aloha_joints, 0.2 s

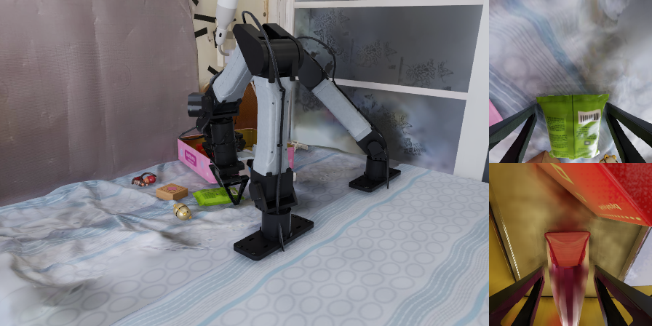R joints 34 134 113 -70 0 44, 374 19 36, -2 -1 -100, -18 -98 2, 70. L joints -16 89 47 -50 5 102, 217 152 24, -6 -8 -100, -88 47 2, 98. Camera -494 851 455, 65 -69 -33, -73 -69 0
[-0.277, 1.562, 0.824, -0.873, 0.091, 1.781, 0.99, 0.586, 2.337, 1.971, -1.223, 0.003, 0.766, 0.71]

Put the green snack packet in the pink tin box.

[-0.190, 1.560, 0.854, -0.906, 0.092, 1.854, 1.00, 0.586, 2.334, 1.990, -1.242, 0.003, 0.765, 0.71]
